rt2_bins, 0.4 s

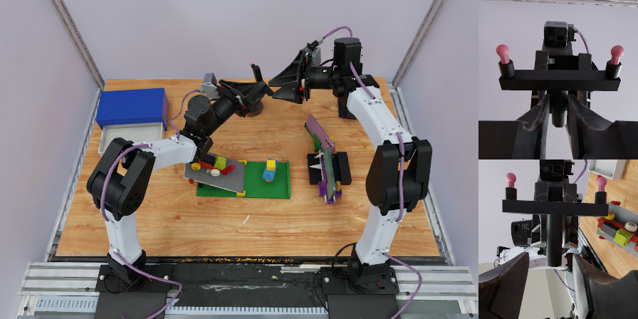R 419 -73 315, 24 95 -19, 8 -21 -97, 44. L 433 -40 304, 70 -69 19, -5 22 97, 16. Camera -196 -4 958, 52 2 -85, 1 -100 -2

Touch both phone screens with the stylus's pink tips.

0 128 128 128 128 129 128 132 128 128 128 128 128 128 255
